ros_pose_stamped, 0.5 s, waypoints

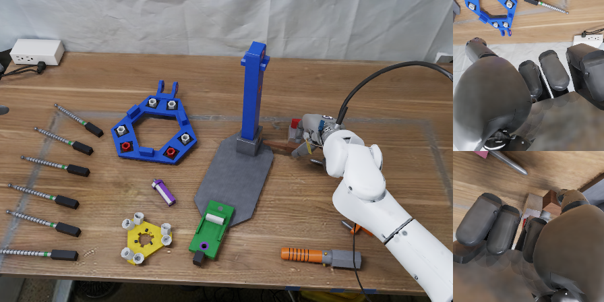R 638 -135 52, 8 25 -97, -95 31 0, 15, tips -27 -154 232, -25 -177 234, -7 -141 131, 15 -145 126, 32 -144 124. L 535 462 310, 32 -49 -81, 91 40 12, 88, tips -59 112 238, -60 214 237, -18 134 146, 1 139 144, 16 150 121. Camera 2 10 853, 61 3 -79, 5 -100 1
right_pose: {position: {x: 0.6383, y: -0.1347, z: 0.0523}, orientation: {x: -0.584, y: 0.801, z: 0.076, w: 0.108}}
right_gripper: {position: 0.0150}
right_thumb: {thumb_x: -0.0266, thumb_y: -0.1539, thumb_z: 0.2318}
right_index: {index_x: -0.0249, index_y: -0.1775, index_z: 0.2336}
right_middle: {middle_x: -0.0067, middle_y: -0.1407, middle_z: 0.1314}
right_ring: {ring_x: 0.0152, ring_y: -0.1452, ring_z: 0.1263}
right_little: {little_x: 0.0317, little_y: -0.1441, little_z: 0.1243}
left_pose: {position: {x: 0.5350, y: 0.4624, z: 0.3100}, orientation: {x: 0.533, y: 0.788, z: -0.116, w: 0.285}}
left_gripper: {position: 0.0885}
left_thumb: {thumb_x: -0.0585, thumb_y: 0.1125, thumb_z: 0.2381}
left_index: {index_x: -0.0597, index_y: 0.2142, index_z: 0.2374}
left_middle: {middle_x: -0.0175, middle_y: 0.1344, middle_z: 0.1460}
left_ring: {ring_x: 0.0013, ring_y: 0.1385, ring_z: 0.1435}
left_little: {little_x: 0.0161, little_y: 0.1496, little_z: 0.1214}

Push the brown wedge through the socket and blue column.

right_pose: {position: {x: 0.6411, y: -0.1252, z: 0.0534}, orientation: {x: -0.577, y: 0.806, z: 0.082, w: 0.105}}
right_gripper: {position: 0.0000}
right_index: {index_x: -0.0249, index_y: -0.1774, index_z: 0.2336}
right_little: {little_x: 0.0317, little_y: -0.1441, little_z: 0.1244}
left_pose: {position: {x: 0.5345, y: 0.4625, z: 0.3094}, orientation: {x: 0.536, y: 0.786, z: -0.115, w: 0.285}}
left_gripper: {position: 0.0903}
left_thumb: {thumb_x: -0.0582, thumb_y: 0.1135, thumb_z: 0.2383}
left_index: {index_x: -0.0591, index_y: 0.2126, index_z: 0.2378}
